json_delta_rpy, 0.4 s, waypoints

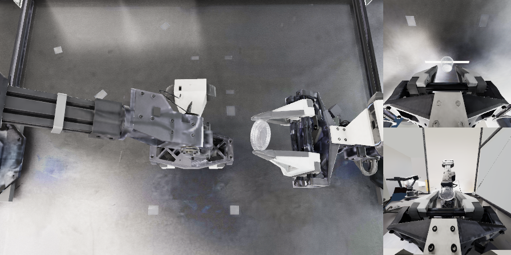R -1 -104 223, -1 94 34, 100 1 0, 47. L -1 3 29, 0 -1 -100, 0 -100 1, 52. Camera -124 -7 691, 28 2 -96, 1 -100 -1

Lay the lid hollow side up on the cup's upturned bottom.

{"right": {"position": {"x": -0.1, "y": 0.1, "z": 0.1}, "rotation": {"roll": 0.0, "pitch": 0.0, "yaw": -0.1}, "grip": 0.62}, "left": {"position": {"x": 0.8, "y": -4.7, "z": 103.5}, "rotation": {"roll": -28.1, "pitch": 0.2, "yaw": -0.3}, "grip": 1.00}}
